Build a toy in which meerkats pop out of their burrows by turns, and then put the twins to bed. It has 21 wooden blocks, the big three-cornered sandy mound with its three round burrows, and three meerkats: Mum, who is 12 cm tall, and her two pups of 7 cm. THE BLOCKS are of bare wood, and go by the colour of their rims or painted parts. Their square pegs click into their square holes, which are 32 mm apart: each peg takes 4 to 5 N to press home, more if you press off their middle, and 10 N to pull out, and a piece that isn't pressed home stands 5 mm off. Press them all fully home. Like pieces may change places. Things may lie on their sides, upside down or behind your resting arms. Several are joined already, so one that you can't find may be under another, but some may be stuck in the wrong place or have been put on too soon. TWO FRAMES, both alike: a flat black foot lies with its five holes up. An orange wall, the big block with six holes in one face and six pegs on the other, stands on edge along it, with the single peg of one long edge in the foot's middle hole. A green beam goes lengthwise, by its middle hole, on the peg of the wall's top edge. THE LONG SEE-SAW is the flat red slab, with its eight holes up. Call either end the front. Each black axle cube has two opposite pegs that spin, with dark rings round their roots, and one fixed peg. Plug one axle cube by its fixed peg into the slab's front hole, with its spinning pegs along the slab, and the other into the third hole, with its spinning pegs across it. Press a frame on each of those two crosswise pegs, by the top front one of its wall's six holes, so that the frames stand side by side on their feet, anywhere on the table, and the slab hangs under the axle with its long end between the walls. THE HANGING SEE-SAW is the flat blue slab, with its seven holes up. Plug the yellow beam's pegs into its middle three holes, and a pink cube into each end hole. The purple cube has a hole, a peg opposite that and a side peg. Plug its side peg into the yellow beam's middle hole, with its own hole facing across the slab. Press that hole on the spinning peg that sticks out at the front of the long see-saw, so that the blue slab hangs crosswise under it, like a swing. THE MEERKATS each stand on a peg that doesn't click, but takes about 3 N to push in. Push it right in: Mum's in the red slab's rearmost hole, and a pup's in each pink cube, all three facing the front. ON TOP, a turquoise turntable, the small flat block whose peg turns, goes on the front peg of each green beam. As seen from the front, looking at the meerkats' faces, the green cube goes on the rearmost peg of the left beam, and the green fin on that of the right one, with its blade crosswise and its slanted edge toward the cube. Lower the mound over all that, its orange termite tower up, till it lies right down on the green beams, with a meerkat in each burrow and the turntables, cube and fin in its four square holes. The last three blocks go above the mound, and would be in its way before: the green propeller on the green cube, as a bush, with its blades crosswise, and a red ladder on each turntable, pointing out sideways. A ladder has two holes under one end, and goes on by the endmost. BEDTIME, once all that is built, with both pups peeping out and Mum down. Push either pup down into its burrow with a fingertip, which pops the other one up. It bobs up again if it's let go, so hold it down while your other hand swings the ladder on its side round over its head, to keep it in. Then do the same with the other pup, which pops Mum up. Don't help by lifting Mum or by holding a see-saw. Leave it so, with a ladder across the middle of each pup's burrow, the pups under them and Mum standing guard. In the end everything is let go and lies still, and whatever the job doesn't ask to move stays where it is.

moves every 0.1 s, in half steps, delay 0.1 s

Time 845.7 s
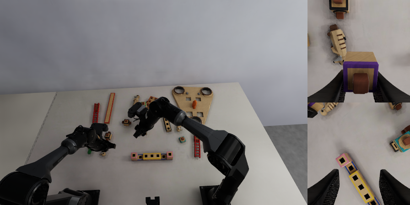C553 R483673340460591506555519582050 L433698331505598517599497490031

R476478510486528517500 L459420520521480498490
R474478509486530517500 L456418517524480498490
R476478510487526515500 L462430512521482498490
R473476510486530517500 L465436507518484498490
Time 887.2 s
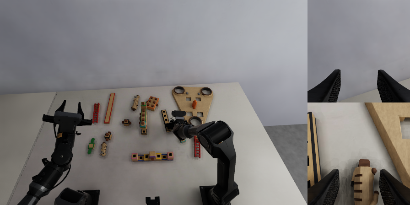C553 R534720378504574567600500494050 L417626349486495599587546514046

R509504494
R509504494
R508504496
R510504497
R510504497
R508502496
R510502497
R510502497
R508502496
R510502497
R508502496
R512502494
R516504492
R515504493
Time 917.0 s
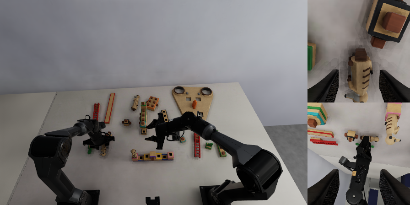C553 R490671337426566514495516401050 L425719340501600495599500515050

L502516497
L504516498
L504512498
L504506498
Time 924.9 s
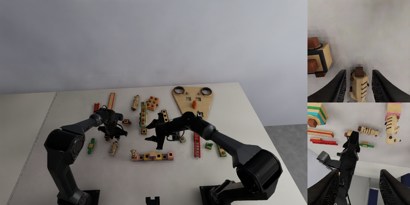C553 R490671337426566514495516401050 L442713351499600496597500478032

L502532494
L502524494
L502520494
L502520494
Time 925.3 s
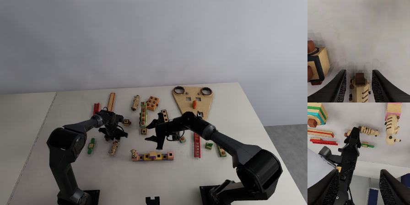C553 R490671337426566514495516401050 L442717351499600496598500478032

L502522494
L503518492
L503516492
L503518492
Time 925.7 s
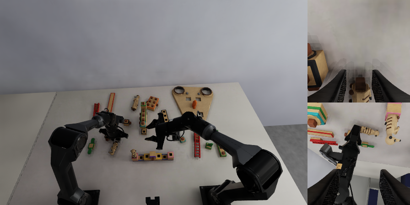C553 R490671337426566514495516401050 L442719351499600496598500478032

L503516492
L502510494
L502506494
L502506494
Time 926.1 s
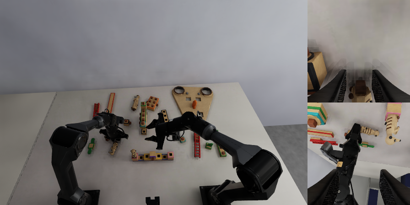C553 R490671337426566514495516401050 L442721351500600496598500478032

L503506492
L503504492
L503504492
L502504494
L502504494
L503504492
L503504492
L503504492
L502504494
L502504494498498499469
L502504494498498499469
L504504495498498499484
L502504494
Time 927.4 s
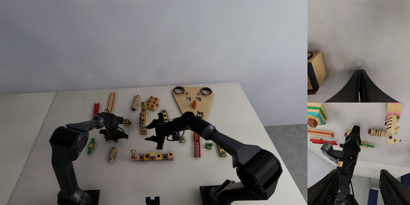C553 R490671337426566514495516401050 L442721351500600496598499478000

L501504496
L501504496
L501502496
L501502496
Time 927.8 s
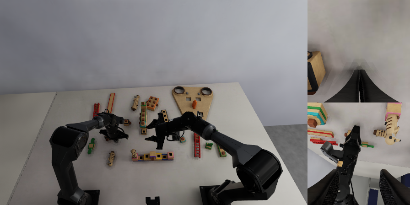C553 R490671337426566514495516401050 L442721351500600496598499479000

L501502496
L501502496
L501502496
L501502496
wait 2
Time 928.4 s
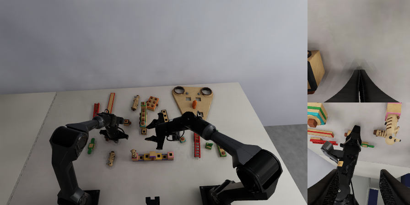C553 R490671337426566514495516401050 L442721351500600495598499479000

hold
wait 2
L502500501500500500540
L502500501500500500540
L499500502500500500538
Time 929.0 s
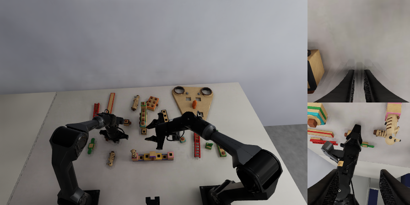C553 R490671337426566514495516401050 L442721350500600495598499479022

L499500502500500500518
L500500500500500500505
hold
hold
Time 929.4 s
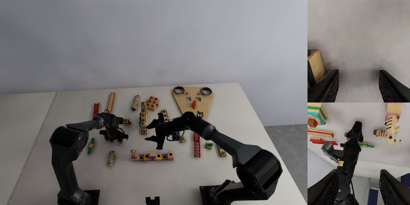C553 R490671337426566514495516401050 L442721350500600495598499479050

hold
L500494497
L499486492500498500500
L497472483500494500495
L498458476500492500495
L497444466500490500491
L494436454499488502493
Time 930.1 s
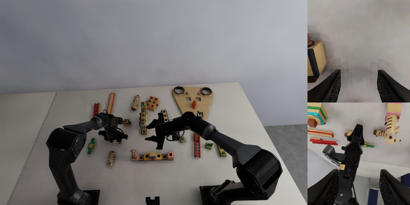C553 R490671337426566514495516401050 L442718348501600496599499483044

L490430441499486502490
L489428433497484500493
L492456450497490500500
L495484469499494502500
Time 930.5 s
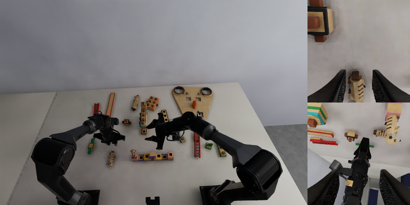C553 R490671337426566514495516401050 L441709341501600496600499490033

L498504482
L499508487
L500508493
hold
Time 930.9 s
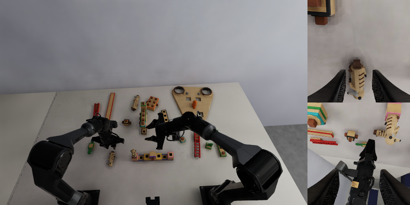C553 R490671337426566514495516401050 L440709336500600493600500494033

hold
L500496503
L500496503
L500496503
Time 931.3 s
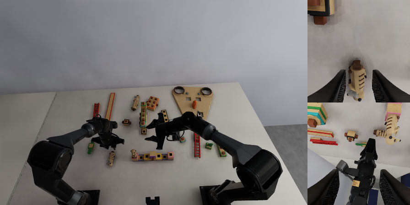C553 R490671337426566514495516401050 L440709335500600494600500494033

L502496501
L502496501
L502496501
L500496503
L500496503
L499496502
L499496502
L500496503
L496504505500496500500
L495512506500494500500
L494524508500492500500
L494538505500494500500
L496532502
L497530500
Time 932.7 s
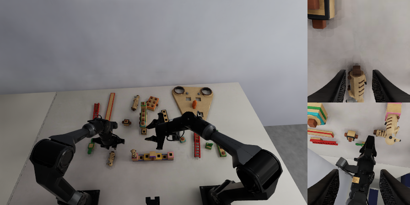C553 R490671337426566514495516401050 L440712336500600495600500496033

L498530499
L498530499
L498524499
L498520499
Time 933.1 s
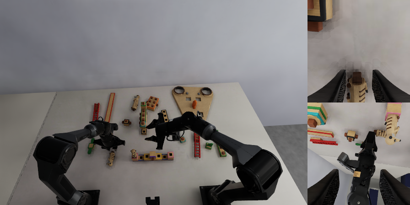C553 R490671337426566514495516401050 L440716336500600495600500496033

L498520499
L498522496
L498522496
L500520497
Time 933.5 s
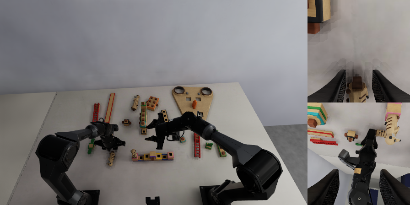C553 R490671337426566514495516401050 L440719336500600495600500497033

L498516499
L498510499
L497506498
L498506496
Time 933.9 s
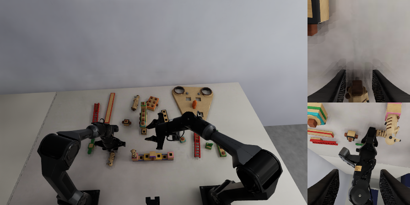C553 R490671337426566514495516401050 L440721336500600496600499497033

L498506496
L498506499
L498504499
L498504499
L498504499
L498504499
L498504499
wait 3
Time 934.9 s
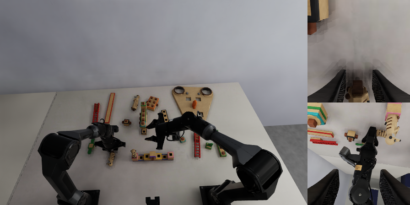C553 R490671337426566514495516401050 L440721336500600495600500497033

L498504499
L500506497
L501504498
hold
hold
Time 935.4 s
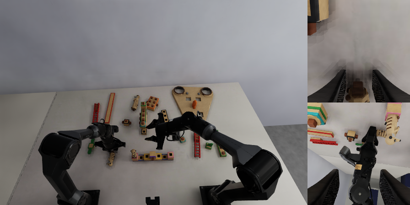C553 R490671337426566514495516401050 L439722336500600495600500497033

hold
hold
L500502497500500500468
L500502497500500500468
L498502499500500500484
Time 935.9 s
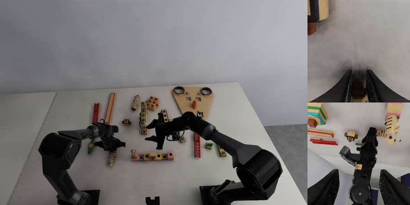C553 R490671337426566514495516401050 L439722336500600495600500497015

L500500500500500500490
L500500500500500500490
L500500500500500500490
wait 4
R515484489504498505500 L501494498
R532468479505496511500 L501486498
R546454464510494517500 L500476497
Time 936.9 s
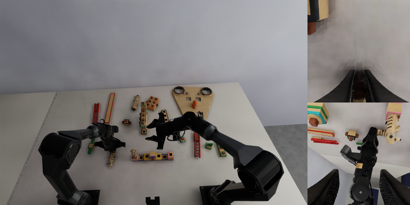C553 R492669337425564515495518402050 L439722336500600495600500498012

R547450455512490521500 L500466500
R543452454512490521500 L500460503
R541450450515490523500 L500454503
R540448448520490524500 L501450506
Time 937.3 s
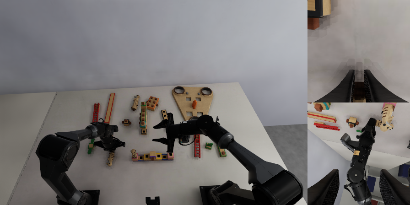C553 R500660331418555517496525403050 L439719335500600494600499497012

R531456453516490522500 L499454504
R528456451521492522500 L509450521505494496490
R529454447524492525500 L519444536510488493490
R521460454524494522500 L527430549515482489490
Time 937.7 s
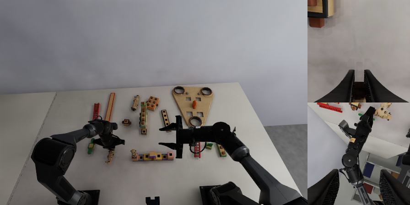C553 R507652323411542520496536407050 L440713337501600495600498498012

R512470462520494517500 L531422552516480484490
R507478473515496513500 L529424548516480484490
R504488484509496509500 L529420545514482483490
R501496491502498504500 L528416543514482483490
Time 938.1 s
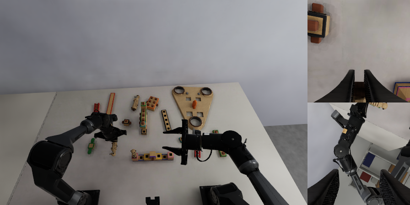C553 R509647318408532522495546411050 L445703345509600504599491507012

R499500494 L528412543516482482490
R498502496 L529408538516482482490
L529406535514482481490
R497502498 L527404531514484481490
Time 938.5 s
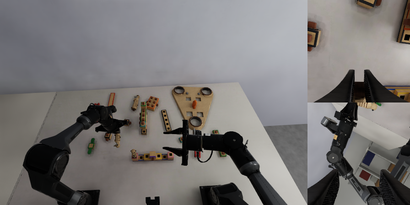C553 R510646317407531522495547412050 L449693351516598512597482515012

R497502498 L526402526515484479490
L525400523515486479490
L525398520515486479490
L528398513510486475490
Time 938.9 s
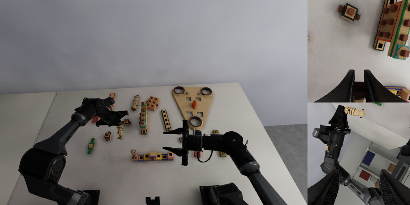C553 R510646317407531522495547412050 L454678357526594521593470522012

L530398502507484473490
L530406497507486473490
L533418482499484470490
L538428471493482465490
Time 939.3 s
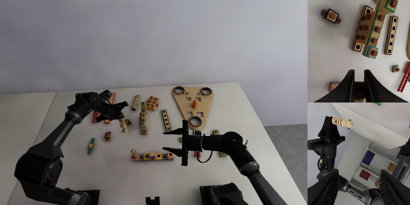C553 R510646317407531522495547412050 L459665358537589527586457528012

L539450459482480463490
L541468453477480464490
L541484446473482466490
L542494439470484466490
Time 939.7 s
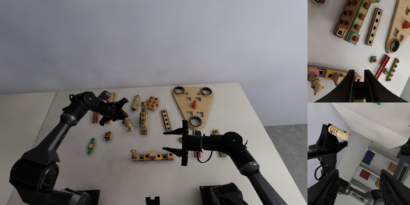C553 R509646317407530522495547412050 L466660353550583524572445542012

L542494434469486468490
L545492431469488468490
L547490428466488468490
L550490423466490468490
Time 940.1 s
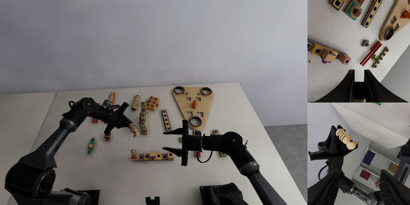C553 R509646317407530522494547412050 L472661343562577514557443559012

L556488422467492467490
L559484424470492463490
L562480434472490463490
L560476447478486465490
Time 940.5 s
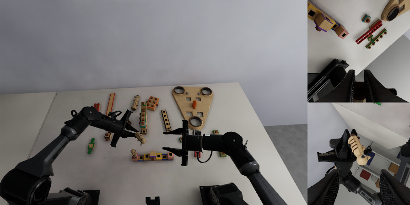C553 R509646317407530522494547412050 L480662332573568504545447572012

L545476465487488473490
L539478476490486476490
L537478482492484477490
L537480482494484478490
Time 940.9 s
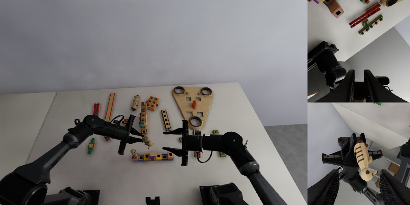C553 R509646317407530522494547412050 L489660325583555504530450581012

L527480487496488482490
L521484491496488485490
L519486491496488485490
L520486490496488485490
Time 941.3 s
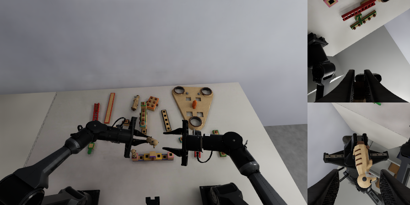C553 R509646317407530522494547412050 L493660324587549509519452585012

L519486491496488485490
L515486493500490490490
L512488494498488489490
L511492491495486489490
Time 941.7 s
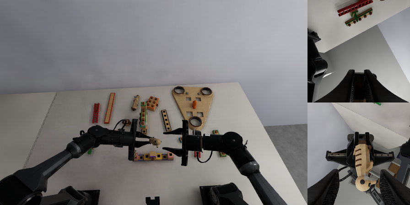C553 R509646317407530522494547412050 L496661323589544514509455589012

L509492491497490490490
L505488494500496493490
L502484497
L501484496
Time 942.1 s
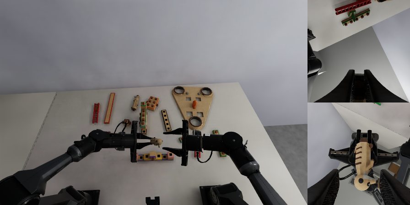C553 R509646317407530522494547412050 L497662323589542518502457590012

L502484494
L502486494
L502484494
L502484494
L502486494
L502486494
L502486494
L502486494
L502486494
L501488496
L501490496
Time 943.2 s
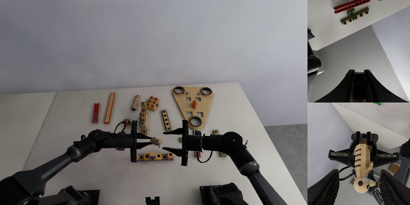C553 R509646317407530522494547412050 L497661323589541518502457590012

L501492496
L501492496
L501494496
L501494496
L501494496
L501494496
L501494496
L501494496
L501496498
L501496498
L501496498
L501496498
L501496498
L501496498
L501496498
L501496498
hold
L501496498
R493506500499494504500
R483514500498486506500
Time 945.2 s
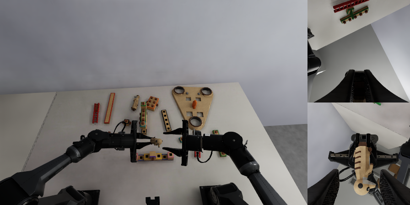C553 R509646317407530522494547412050 L497660323590540518502456590012

R470516501499488504500
R464512499500490503500
R466510500
R479508505
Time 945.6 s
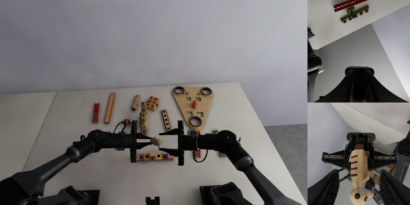C553 R505648317405528516498546411050 L497660322590540518502456590012

R483506507
R482506504
R482506504
R484506506
